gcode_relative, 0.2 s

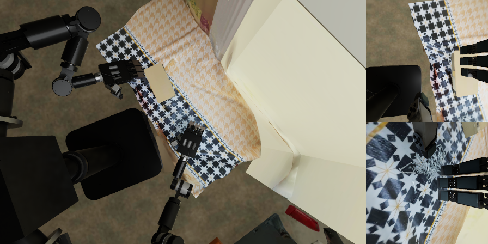R 539 -54 35, 4 5 -100, -99 -14 -5, 34, tips -111 -64 132, -108 -109 127, -78 -122 130, -55 -140 123. L 323 285 162, -37 -9 -92, 71 62 -34, 114, tips -113 42 144, -161 173 125, -135 195 125, -108 213 118. Camera 519 -35 1200, 2 4 -100, 93 -37 0

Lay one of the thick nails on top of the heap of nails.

T1 G91 G1 X-0.3 Y2.9 Z-0.6 A0.0 B0.0 C0.0 S32.9
